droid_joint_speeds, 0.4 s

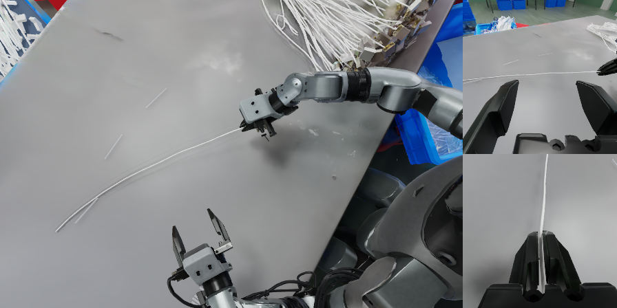R joints -76 -19 50 34 31 37 35, 367 49 82, 27 64 -72, 92 -39 0, 3. L joints -14 35 49 -23 -15 55 -62, 289 284 198, 89 -36 -28, -36 -93 4, 67. Camera 245 226 773, 14 -15 -98, -73 -68 0

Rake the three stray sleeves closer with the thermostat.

[0.08, -0.30, 0.14, -0.26, -0.07, -0.21, 0.30, 1.00, 0.00, 0.00, 0.00, 0.00, 0.00, 0.00, 0.00, 0.20]
